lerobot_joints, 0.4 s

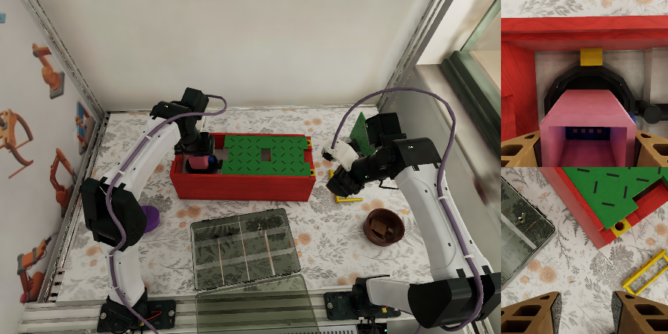R joints 4 75 81 -75 -21 -42, 265 -225 236, 30 38 -88, 77 -64 -1, 35. L joints -23 115 112 -69 -6 -16, 425 145 165, 31 -4 -95, -8 -100 1, 54. Camera -102 16 879, 54 -3 -84, -5 -100 1
{"right_j1.pos": 4.4, "right_j2.pos": 75.0, "right_j3.pos": 80.8, "right_j4.pos": -75.0, "right_j5.pos": -21.0, "right_j6.pos": -41.8, "right_grip.pos": 38, "left_j1.pos": -22.9, "left_j2.pos": 115.0, "left_j3.pos": 111.7, "left_j4.pos": -68.7, "left_j5.pos": -6.2, "left_j6.pos": -16.3, "left_grip.pos": 58}

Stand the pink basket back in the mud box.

{"right_j1.pos": 4.4, "right_j2.pos": 75.0, "right_j3.pos": 80.8, "right_j4.pos": -75.0, "right_j5.pos": -21.0, "right_j6.pos": -41.8, "right_grip.pos": 39, "left_j1.pos": -22.9, "left_j2.pos": 116.6, "left_j3.pos": 111.8, "left_j4.pos": -68.8, "left_j5.pos": -6.1, "left_j6.pos": -16.3, "left_grip.pos": 14}
